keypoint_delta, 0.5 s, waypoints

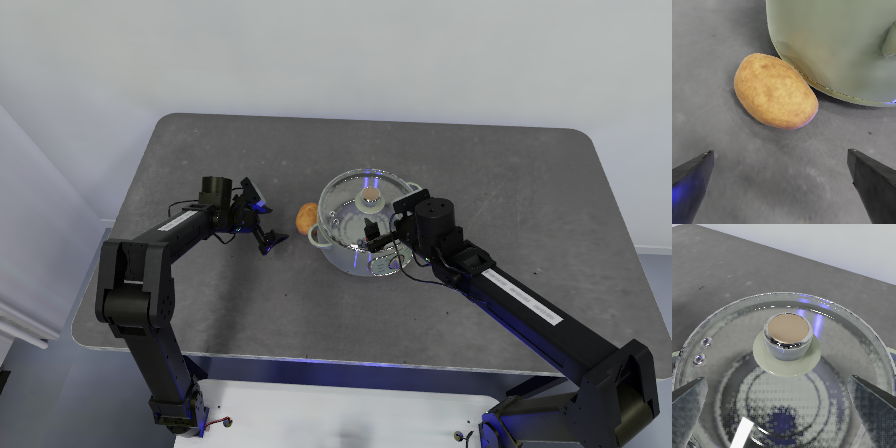R 107 691 474, -41 48 78, 89 0 46, 88. L -146 830 538, 64 67 38, 51 0 -86, 88. Camera 915, 0 84 54, 100 0 0

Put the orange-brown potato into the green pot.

R500500500500500501500500501 L555564535504493501507493502
